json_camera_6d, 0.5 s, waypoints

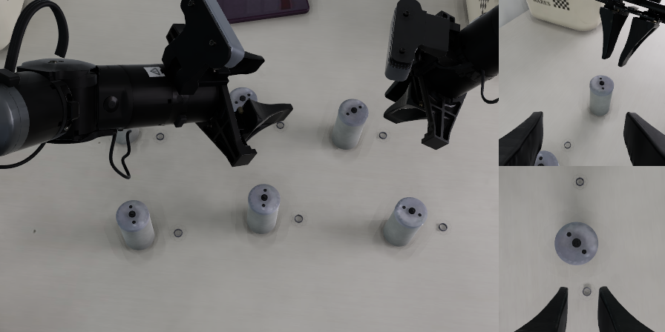R 173 -73 735, -45 32 83, 19 -88 44, 24. L 15 -82 662, 77 -12 62, 43 83 -37, 61. Camera 701, 3 -46 -89
{"right": {"position": [0.173, -0.073, 0.735], "rotation": [-0.874, -0.353, -0.333, 0.188, -0.879, 0.438], "gripper": 0.024}, "left": {"position": [0.015, -0.082, 0.662], "rotation": [0.471, -0.551, -0.689, 0.426, 0.826, -0.369], "gripper": 0.061}}

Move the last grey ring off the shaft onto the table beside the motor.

{"right": {"position": [0.209, -0.048, 0.603], "rotation": [-0.722, -0.657, -0.219, 0.614, -0.753, 0.236], "gripper": 0.070}, "left": {"position": [-0.075, -0.140, 0.543], "rotation": [0.315, -0.475, -0.822, 0.656, 0.734, -0.173], "gripper": 0.062}}
